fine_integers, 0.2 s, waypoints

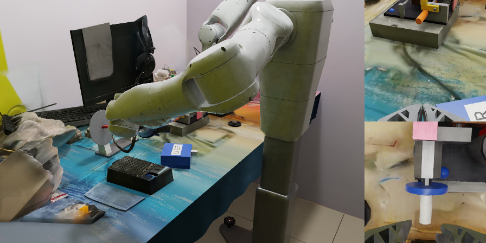R 360 -151 122, 0 4 -100, 100 -2 0, 25. L 311 263 106, 31 -79 -52, -94 -33 -5, 0. Camera -335 999 522, 55 -75 -36, -81 -59 -1
36024,-15127,12154,-22210,-21761,-441,2501,31135,26339,10560,19080,-13857,11079,0

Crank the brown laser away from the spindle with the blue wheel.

36026,-15128,12155,-22182,-21778,-447,2646,24866,25160,8982,19993,-11598,12848,0
